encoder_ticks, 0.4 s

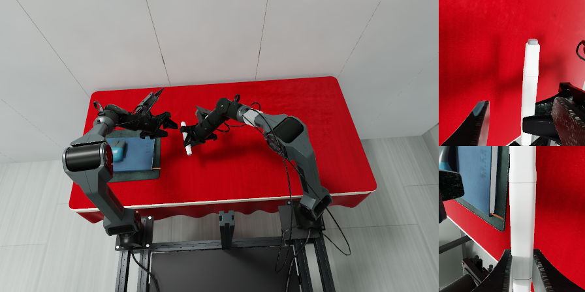R joints 39 123 -88 52 52 -4, 294 99 117, -13 68 -72, 10 -72 -69, 16. L joints 4 102 -61 -53 64 26, 343 164 148, 13 -65 -75, 9 -75 66, 56. Camera -185 8 992, 46 -3 -89, -10 -100 -2
2490,3447,1047,2643,2636,2004,16,2088,3211,1351,1443,2774,2347,56

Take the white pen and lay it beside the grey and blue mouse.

2490,3447,1047,2644,2636,2004,9,2030,3252,1372,1364,2732,2366,55
